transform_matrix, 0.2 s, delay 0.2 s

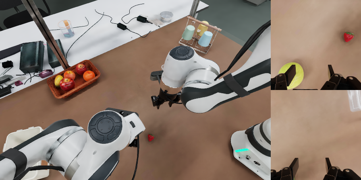R 367 -313 116, 1 0 -100, -41 -91 0, 59. L 332 -45 134, 10 -10 -99, -71 -70 0, 70. Camera 168 -5 773, 46 -31 -83, -57 -82 -1
right matrix: 0.914 -0.406 0.005 0.367 -0.406 -0.914 -0.004 -0.313 0.006 0.001 -1.000 0.116; gripper: 0.059
left matrix: 0.692 -0.714 0.105 0.332 -0.706 -0.700 -0.104 -0.045 0.147 -0.002 -0.989 0.134; gripper: 0.070

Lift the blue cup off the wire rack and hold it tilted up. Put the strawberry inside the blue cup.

right matrix: 0.860 -0.510 0.002 0.408 -0.510 -0.860 0.003 -0.452 0.001 -0.003 -1.000 0.155; gripper: 0.060
left matrix: 0.560 -0.828 0.034 0.299 -0.825 -0.561 -0.070 -0.169 0.077 0.011 -0.997 0.084; gripper: 0.053
